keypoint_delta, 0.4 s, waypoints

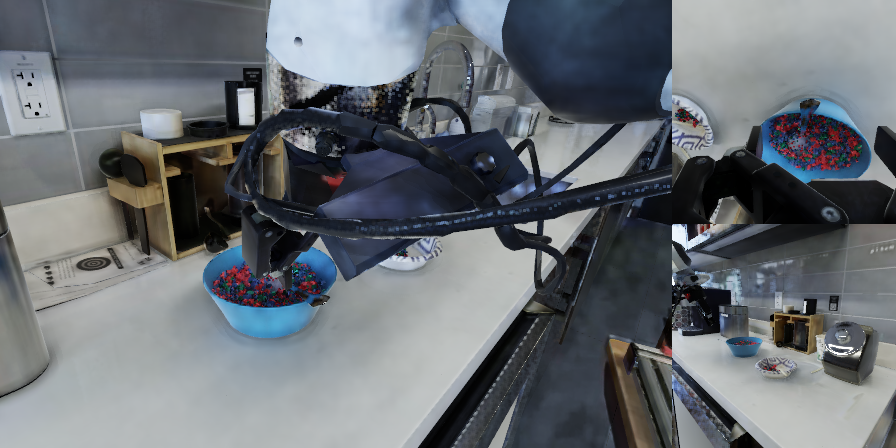R -1 188 339, -2 89 46, -81 25 -53, 88. Camera 339, 2 40 92, 100 -5 0

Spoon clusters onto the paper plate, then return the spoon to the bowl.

R495500499498503496506500499
